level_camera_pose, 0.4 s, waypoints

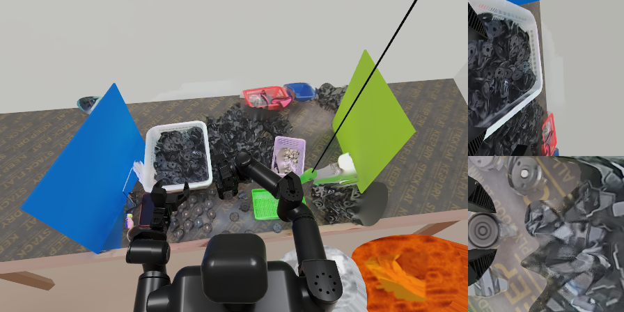R -40 1186 576, 1 100 0, 96 -1 29, 43. L -257 987 551, 9 24 97, 100 0 -10, 94. Camera 1217, -1 83 56, 100 1 0
R490797394501600500596499529043 L436747388509524597600500490094

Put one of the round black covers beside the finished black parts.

R487793383500600500596500529025
